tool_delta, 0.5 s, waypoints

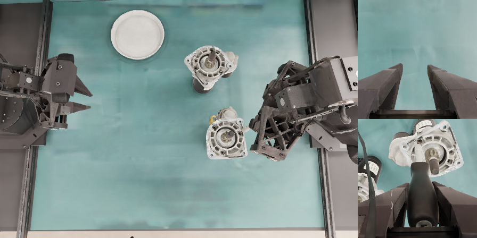R 161 488 93, -5 100 0, -38 -2 -92, 22. L -206 627 167, 57 82 0, -1 1 -100, 24. Camera 799, 2 98 19, 100 -2 0

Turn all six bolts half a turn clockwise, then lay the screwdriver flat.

R461450460500498520478 L500500500500500500501
